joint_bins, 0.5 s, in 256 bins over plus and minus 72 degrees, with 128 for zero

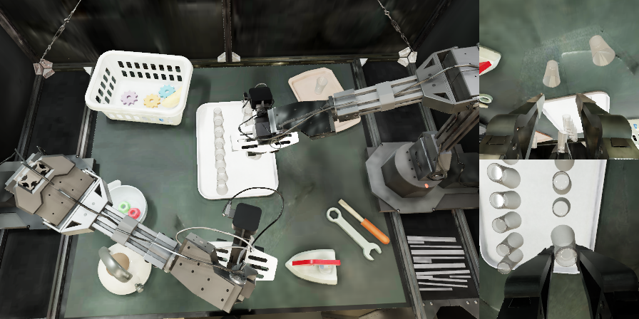R joints 0 9 13 -17 63 90, 56 -69 118, 24 9 -97, 12 -99 -6, 26. L joints -32 41 -35 26 93 -106, -187 -10 117, 43 -11 -90, 26 96 1, 51. Camera -295 -3 842, 41 -2 -91, -5 -100 0

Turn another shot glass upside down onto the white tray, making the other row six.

127 133 124 133 131 128 84 127 134 125 128 126 126 217
